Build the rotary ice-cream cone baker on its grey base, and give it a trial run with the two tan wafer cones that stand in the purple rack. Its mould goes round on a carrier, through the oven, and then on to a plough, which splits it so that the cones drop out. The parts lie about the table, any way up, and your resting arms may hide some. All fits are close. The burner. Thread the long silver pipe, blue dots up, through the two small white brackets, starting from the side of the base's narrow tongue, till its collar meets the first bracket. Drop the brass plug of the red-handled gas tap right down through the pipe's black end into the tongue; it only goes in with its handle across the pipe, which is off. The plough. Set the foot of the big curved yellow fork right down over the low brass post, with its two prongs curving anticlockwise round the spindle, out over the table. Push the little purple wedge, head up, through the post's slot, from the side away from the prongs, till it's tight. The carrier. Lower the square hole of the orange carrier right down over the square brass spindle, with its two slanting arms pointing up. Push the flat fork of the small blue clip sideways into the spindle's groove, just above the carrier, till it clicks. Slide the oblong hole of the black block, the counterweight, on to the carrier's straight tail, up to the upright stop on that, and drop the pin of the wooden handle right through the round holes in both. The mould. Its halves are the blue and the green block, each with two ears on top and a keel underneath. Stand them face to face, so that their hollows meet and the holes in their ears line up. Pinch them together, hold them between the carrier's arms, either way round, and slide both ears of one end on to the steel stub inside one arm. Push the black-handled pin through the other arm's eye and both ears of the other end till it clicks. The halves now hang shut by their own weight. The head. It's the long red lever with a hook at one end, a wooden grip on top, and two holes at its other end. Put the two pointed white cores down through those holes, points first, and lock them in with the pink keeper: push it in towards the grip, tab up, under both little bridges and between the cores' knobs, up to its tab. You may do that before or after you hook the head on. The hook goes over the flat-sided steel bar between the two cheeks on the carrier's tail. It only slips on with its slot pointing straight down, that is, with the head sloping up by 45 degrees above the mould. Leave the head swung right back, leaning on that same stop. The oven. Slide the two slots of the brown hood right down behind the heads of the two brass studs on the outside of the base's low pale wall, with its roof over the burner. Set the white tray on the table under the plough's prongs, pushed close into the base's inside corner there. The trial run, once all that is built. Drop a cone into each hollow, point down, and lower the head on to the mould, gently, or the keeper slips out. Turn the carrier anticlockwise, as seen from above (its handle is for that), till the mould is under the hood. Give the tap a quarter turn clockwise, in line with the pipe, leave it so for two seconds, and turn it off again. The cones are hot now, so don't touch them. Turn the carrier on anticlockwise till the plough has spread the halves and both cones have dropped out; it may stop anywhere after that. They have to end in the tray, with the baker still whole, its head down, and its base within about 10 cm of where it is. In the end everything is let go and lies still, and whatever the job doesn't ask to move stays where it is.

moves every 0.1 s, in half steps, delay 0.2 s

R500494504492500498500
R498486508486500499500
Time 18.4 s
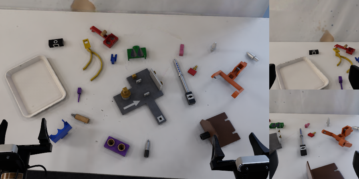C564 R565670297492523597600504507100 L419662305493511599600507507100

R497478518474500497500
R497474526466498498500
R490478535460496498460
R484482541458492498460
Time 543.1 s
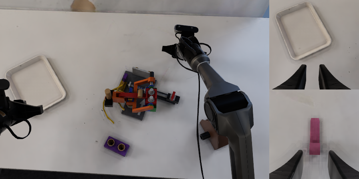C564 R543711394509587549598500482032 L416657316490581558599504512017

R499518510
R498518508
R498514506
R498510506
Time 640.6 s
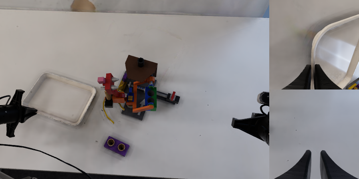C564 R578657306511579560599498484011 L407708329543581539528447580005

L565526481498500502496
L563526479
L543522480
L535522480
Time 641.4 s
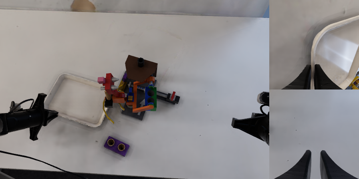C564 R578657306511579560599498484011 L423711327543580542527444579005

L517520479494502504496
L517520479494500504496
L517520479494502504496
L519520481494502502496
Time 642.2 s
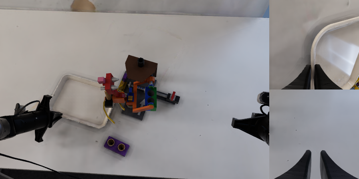C564 R578657306511579560599498484011 L426712327540581543526445579005

L521514481494506498495
L521514481494506498496
L521514481494506496496
L521512481494506496496
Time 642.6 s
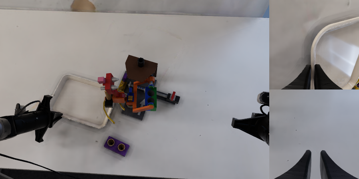C564 R578657306511579560599498484011 L426712327539581543526445579005

L521512481494506496496
L521512481494506496496
L521512481494506496496
L521512481494506496496
L521512481494506496496
L521512481494506496496
L521512481494506496496
L521512481494506496495
L521512481494506496496
L521512481494506496496
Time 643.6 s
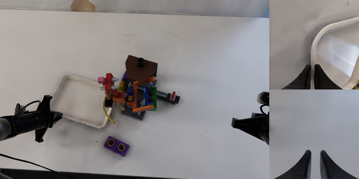C564 R578657306511579560599498484011 L426712327539581543526445579005

L521512481494506496495
L521512481494506496496
L521512481494506496495
L521512481494506496495
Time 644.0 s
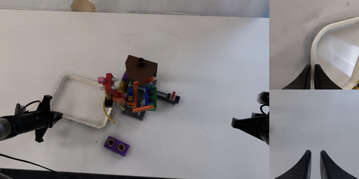C564 R578657306511579560599498484011 L426712327539581543526445579005

L521512481494506496496
L521512481494506496495
L521512481494506496495
L521512481494506496495
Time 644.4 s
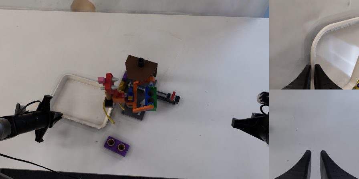C564 R578657306511579560599498484011 L426712327539581543527445579005

L513512485498506498496
L505512490502506498495
L498512494506506498495
L492510498510506499495
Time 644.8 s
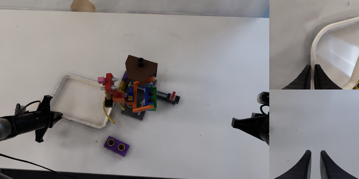C564 R578657306511579560599498484011 L426712327539581544526444579005

L496510494506504500495
L499508488
L503508486
L507508484
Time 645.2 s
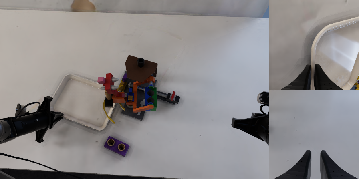C564 R578657306511579560599498484011 L426713327542579546529441575005

L509508485
L511506485
L511506485
L509508485
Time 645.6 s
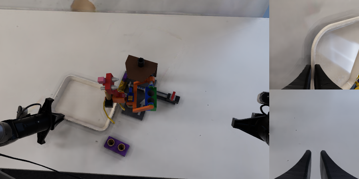C564 R578657306511579560599498484011 L428713325542578546527440575005

L509508485
L509508485
L503510488
L497510490
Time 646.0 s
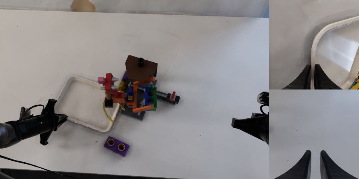C564 R578657306511579560599498484011 L431712324543577547528440575005

L493510490
L491510490
L491510490
L491510490
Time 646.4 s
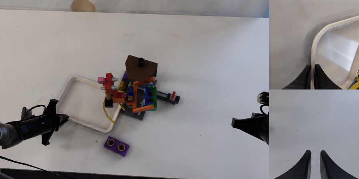C564 R578657306511579560599498484011 L432712324543577547528440575005

L491510490
L491510490
L493510490
L493510490
L494510492
L494510492
L494510492
L492510492
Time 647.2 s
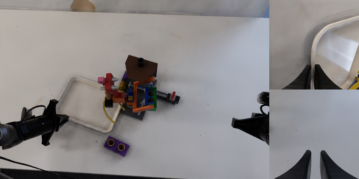C564 R578657306511579560599498484011 L432712324543577547527440575005

L494510492
L494508494
L496508494
L496508494
L496508494
L496508494
L496508494
L496508494
L496506494
L496506494
L496506496
L496506496
L494506496
L496506496
L496506496
L496506496
L494506496
L496506496
L496506496
L496506496
L496506496
L496506496
L496504496
L496504498
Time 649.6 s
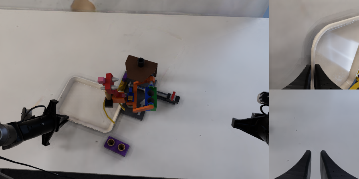C564 R578657306511579560599498484011 L432712324543577547527440575005

L496504498
L496504498
L496504496
L496504496
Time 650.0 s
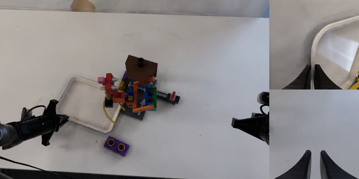C564 R578657306511579560599498484011 L432712324543577547527440575005

L496504498
L496504498
L496504498
L498504498
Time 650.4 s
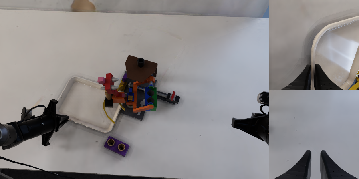C564 R578657306511579560599498484011 L432713324543577547528440575005

L502506498494500502496
L506506496492500502496
L508506494490498503496
L510504495490498503496
L512502497490500501495
L510502497492500500495
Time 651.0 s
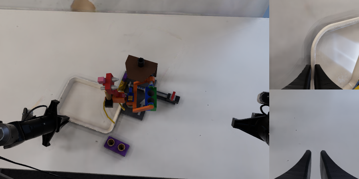C564 R578657306511579560599498484011 L432713323540580544528443577005

L510502497
L510502497
L510502497
L510502497
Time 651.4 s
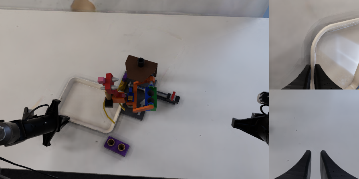C564 R578657306511579560599498484011 L432713323539582543528445579005

L510502497
L510502497
L510502497
L510502497
L508502498
L510502497
L510502497
L510502497
L510502497
L510502497
L510502497
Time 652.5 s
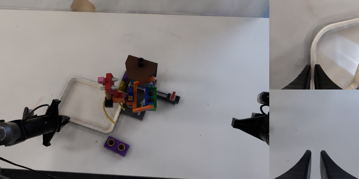C564 R578657306511579560599498484011 L432713323539582543528445579005

L508502498
L510502497
L510502497
L510502497
